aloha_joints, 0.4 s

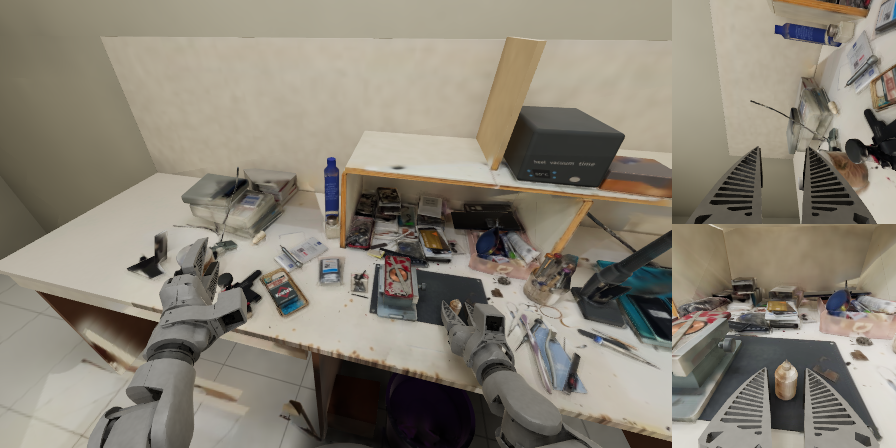R joints -87 -17 -1 -125 20 -19 -19, 501 -291 29, 91 -11 -40, -13 -99 0, 47. L joints 93 27 11 -145 76 40 -8, 487 302 233, 98 19 -9, -7 -12 -99, 58. Base. Camera 52 25 633, 81 0 -59, 0 -100 0
[1.622, 0.471, 0.188, -2.525, 1.329, 0.699, -0.148, 0.48, -1.511, -0.292, -0.025, -2.180, 0.351, -0.338, -0.331, 0.39, 0.000, 0.000, 0.000]

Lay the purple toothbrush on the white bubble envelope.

[1.622, 0.471, 0.188, -2.525, 1.329, 0.699, -0.148, 0.49, -1.513, -0.294, -0.013, -2.247, 0.365, -0.395, -0.341, 0.40, 0.000, 0.000, 0.000]
